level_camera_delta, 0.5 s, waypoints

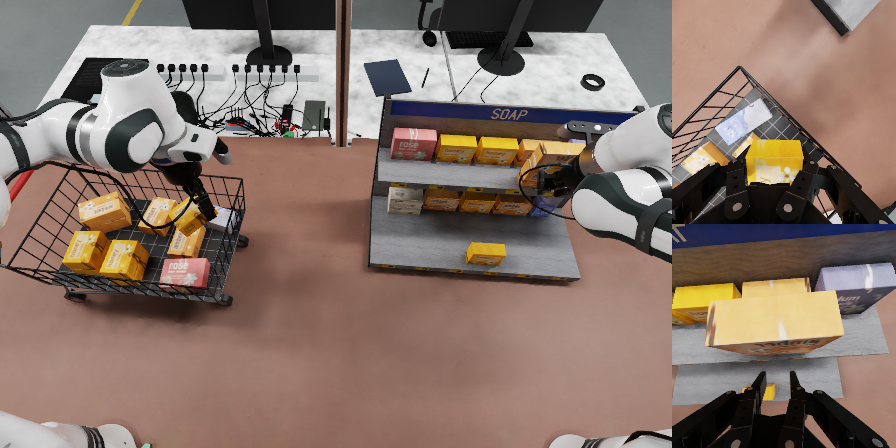R 497 705 542, 3 92 38, 99 2 -12, 35. L -300 721 502, 8 99 -6, 61 -10 -79, 63. Camera 1011, 0 84 54, 100 0 0

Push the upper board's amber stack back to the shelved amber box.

R503513501504496497501 L501495494499499498460
